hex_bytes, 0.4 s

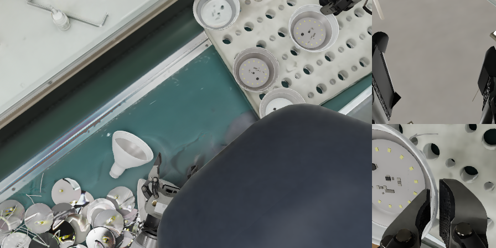R 329 865 415, -41 91 -10, 50 32 81, 6. L -18 795 50, 29 -21 93, -95 0 30, 66. Camera 1049, 0 99 16, 100 0 0

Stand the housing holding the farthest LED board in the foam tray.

7D7836889800800800FFF800800800800800800734
